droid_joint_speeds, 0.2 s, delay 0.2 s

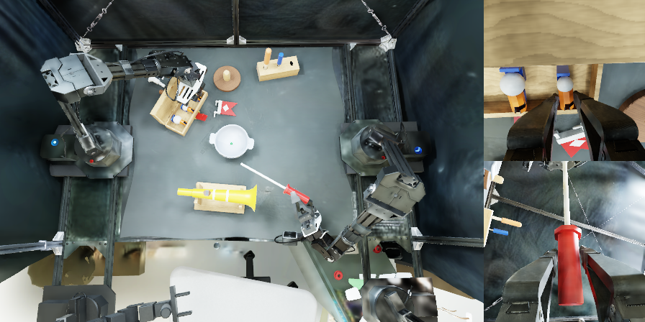R joints 62 37 19 -73 117 32, -174 -174 158, 80 55 23, -42 24 87, 21. L joints 32 16 21 0 52 -121, 198 143 29, 0 -1 -100, 89 -45 1, 15. Camera -266 -8 1058, 21 -1 -98, -1 -100 1

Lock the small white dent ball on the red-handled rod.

[0.00, 0.00, 0.00, 0.00, 0.00, -0.01, 1.00, 0.01, -0.21, -0.03, -0.23, 0.14, 0.18, 1.00]
